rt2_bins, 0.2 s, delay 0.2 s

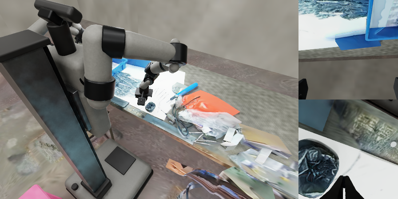R 306 -77 62, -2 2 -100, -44 90 2, 2. L 276 249 362, 57 1 -82, 1 100 2, 89. Camera -274 -513 775, 60 41 -69, 57 -82 0

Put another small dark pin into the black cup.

0 131 122 133 128 128 128 255 128 128 128 128 128 128 3
